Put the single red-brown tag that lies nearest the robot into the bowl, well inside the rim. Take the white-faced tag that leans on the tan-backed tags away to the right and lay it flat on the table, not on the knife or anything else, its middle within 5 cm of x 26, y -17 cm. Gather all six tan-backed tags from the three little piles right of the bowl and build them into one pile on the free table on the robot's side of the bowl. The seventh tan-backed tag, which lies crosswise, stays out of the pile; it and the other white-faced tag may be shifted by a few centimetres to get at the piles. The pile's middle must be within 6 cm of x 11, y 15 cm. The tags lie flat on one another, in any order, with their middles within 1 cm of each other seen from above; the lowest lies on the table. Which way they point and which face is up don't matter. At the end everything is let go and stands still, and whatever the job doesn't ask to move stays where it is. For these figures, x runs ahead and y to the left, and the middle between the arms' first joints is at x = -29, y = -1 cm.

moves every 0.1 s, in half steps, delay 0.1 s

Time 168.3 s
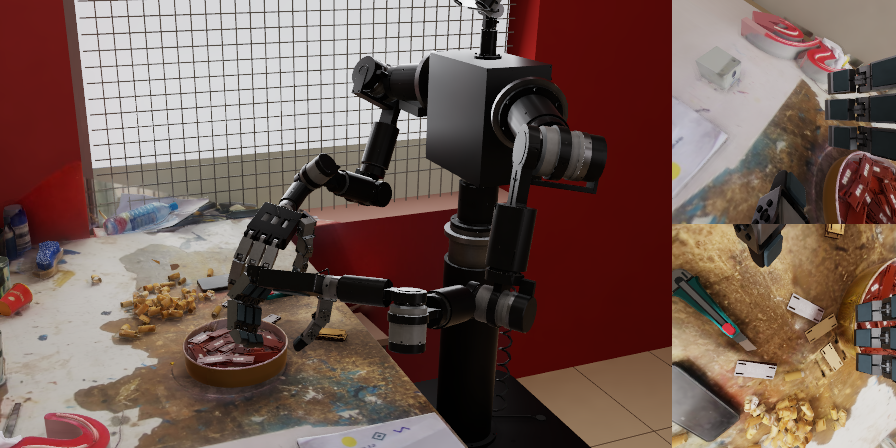C520 R460701688490597523582495557114e526673784 L473686582488592462403482487058e573674605

R405538504516496502500e428466459
R408530501515494501500e425458460
R418522498510492502500e426454463
R430512494508492501500e431452467
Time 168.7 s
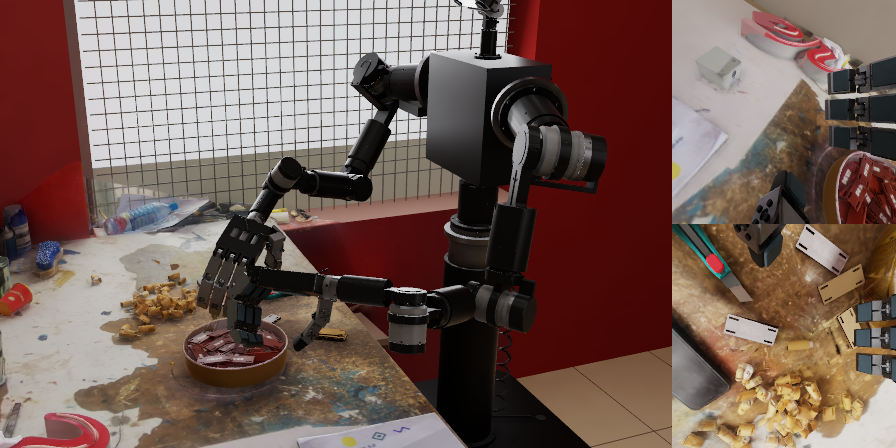C520 R441708689487593533579490560114e512665776 L473686582488592462403482487058e573674605

R447502489505490498500e438452471
R460494488503490499500e449456477
R474492489500492500500e463466484
R486494493e480480491
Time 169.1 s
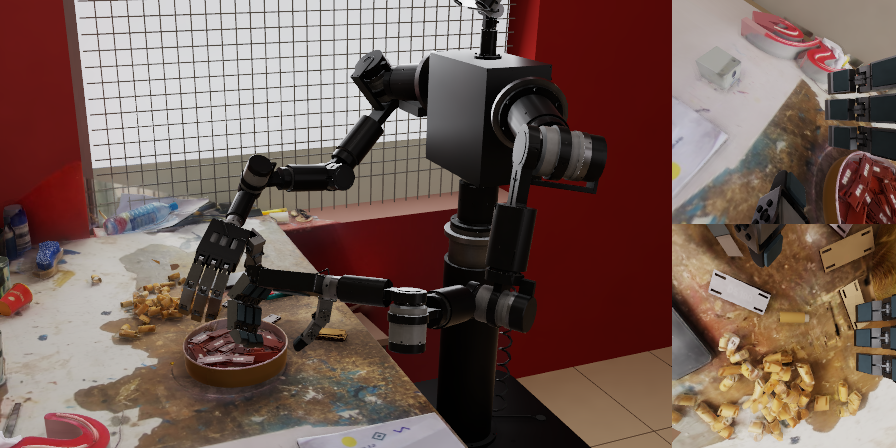C520 R432709687485592535575488565114e502658771 L473686582488592462403482487058e573674605

R494496498e491492497
hold
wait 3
R499514496e496498501
R500538494e491496501
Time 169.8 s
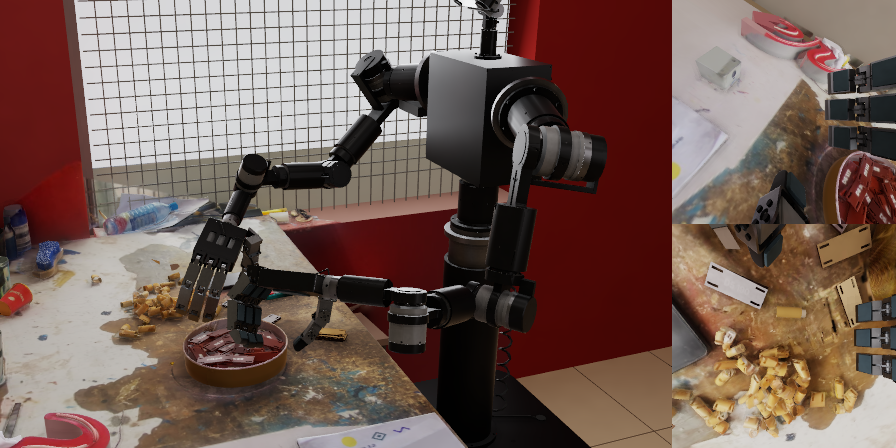C520 R432709686485593535574488566114e499656771 L473686582488592462403482487058e573674605

R500542494e491496501
R501522496e494496500
R500506500
hold
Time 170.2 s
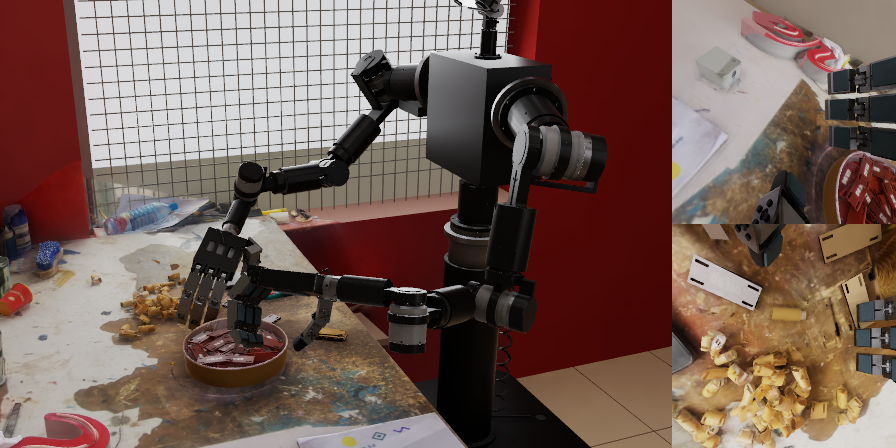C520 R432714685485593534574488566114e499655771 L473686582488592462403482487058e573674605

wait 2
R498500512
R496500524501500503500
R495502530
R497502526503500503500
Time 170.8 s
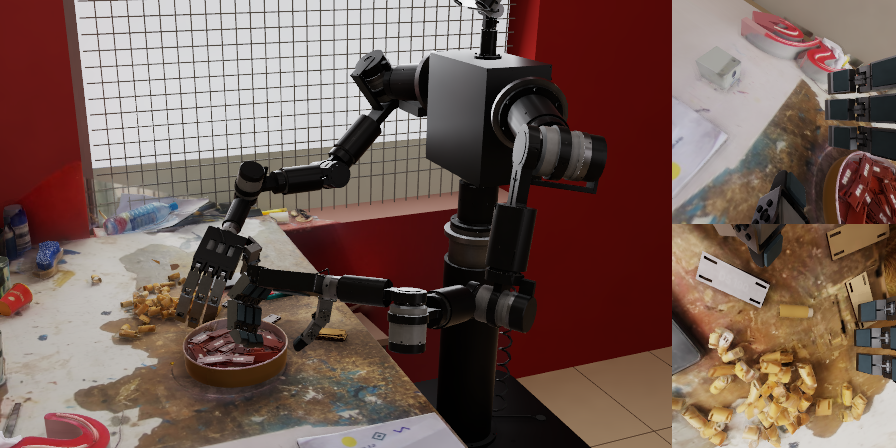C520 R431714689483592535575489566114e499657773 L473686582488592462403482487058e573674605

R495500526
R497500526501500503500
R497500526501500503500
R498502523501500503500
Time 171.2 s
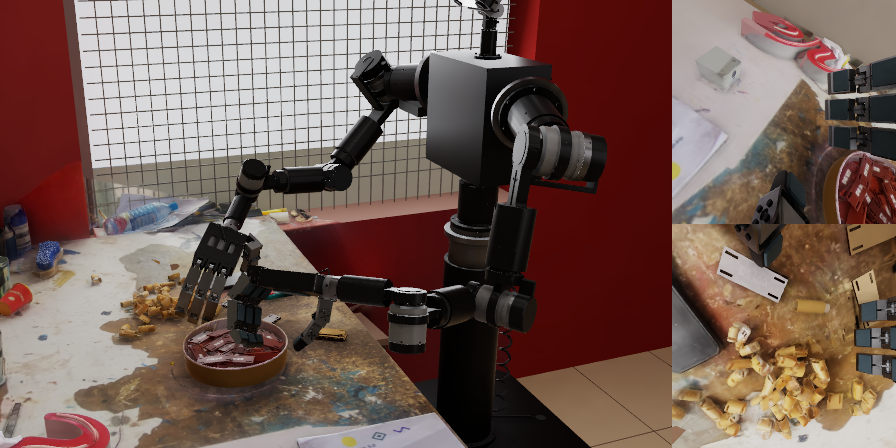C520 R430713694481591536575490565114e501660775 L473686582488592462403482487058e573674605

R496502516
R499502508
hold
R500486500
